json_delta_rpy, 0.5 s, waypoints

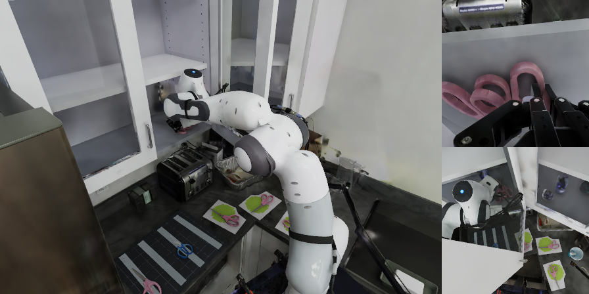R 783 59 494, 45 7 -89, -14 99 0, 9. Camera -211 460 1067, 71 -46 -54, -55 -84 0

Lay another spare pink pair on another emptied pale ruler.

{"arm": {"position": {"x": -23.6, "y": 51.9, "z": 7.6}, "rotation": {"roll": -0.4, "pitch": 0.0, "yaw": -0.3}, "grip": 0.00}}
